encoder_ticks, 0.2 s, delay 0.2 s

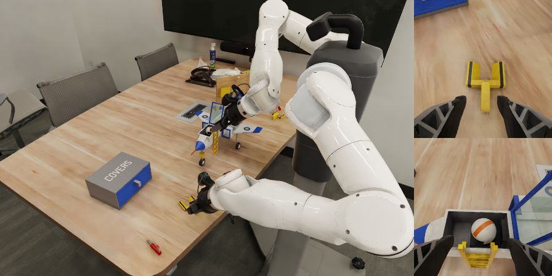R joints 21 -83 -38 -127 145 -42 -73, 368 5 171, 72 1 -69, 1 -100 0, 60. L joints 154 -45 -119 -129 -37 29 -12, 273 307 61, 61 -26 -75, -39 -92 0, 34. Camera -65 823 744, 42 -71 -56, -86 -51 0
2292,1106,1614,608,3698,1576,1217,60,3796,1538,695,583,1627,2377,1909,34

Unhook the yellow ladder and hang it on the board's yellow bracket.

2294,1096,1600,624,3721,1574,1244,17,3796,1538,695,583,1627,2377,1909,33
